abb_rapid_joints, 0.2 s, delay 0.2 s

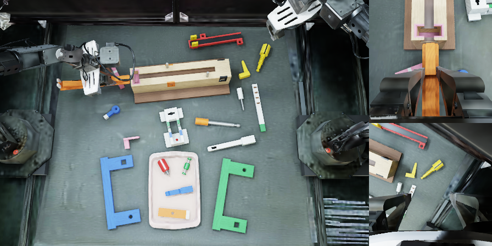R joints -58 -9 13 0 79 3, 274 -290 227, 10 4 -99, 51 -86 2, 61. L joints 44 -6 47 -35 30 65, 190 190 81, 5 -49 -87, -99 -11 0, 16. Camera -180 -17 993, 25 -1 -97, 1 -100 1
T_ROB_R: MoveAbsJ [-57.6,-8.9,13.5,-0.1,79.2,2.8], vmax, fine, tool0;
T_ROB_R: g_MoveTo 61.4;
T_ROB_L: MoveAbsJ [44.2,-6.0,47.1,-34.8,29.8,64.7], vmax, fine, tool0;
T_ROB_L: g_MoveTo 15.5;

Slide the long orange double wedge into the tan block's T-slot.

T_ROB_L: MoveAbsJ [44.1,-5.7,46.1,-34.5,30.0,64.2], vmax, fine, tool0;
T_ROB_L: g_MoveTo 0.0;
